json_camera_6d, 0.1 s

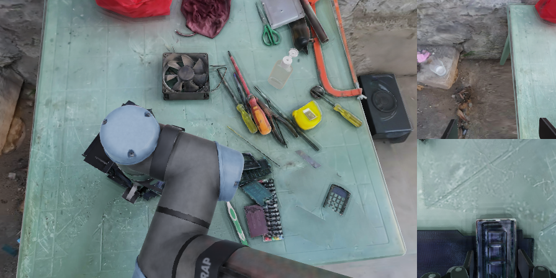R -131 89 669, -9 31 94, -48 82 -32, 52. L -516 -12 264, -8 -16 98, 99 -8 7, 87. Camera 692, 5 -33 -94
{"right": {"position": [-0.131, 0.089, 0.669], "rotation": [0.873, 0.482, -0.072, -0.478, 0.818, -0.320], "gripper": 0.052}, "left": {"position": [-0.516, -0.012, 0.264], "rotation": [-0.067, -0.984, -0.162, 0.995, -0.078, 0.067], "gripper": 0.087}}

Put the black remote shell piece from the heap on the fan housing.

{"right": {"position": [-0.125, 0.084, 0.658], "rotation": [0.880, 0.470, -0.067, -0.465, 0.824, -0.323], "gripper": 0.058}, "left": {"position": [-0.516, -0.012, 0.264], "rotation": [-0.067, -0.984, -0.163, 0.995, -0.078, 0.067], "gripper": 0.087}}
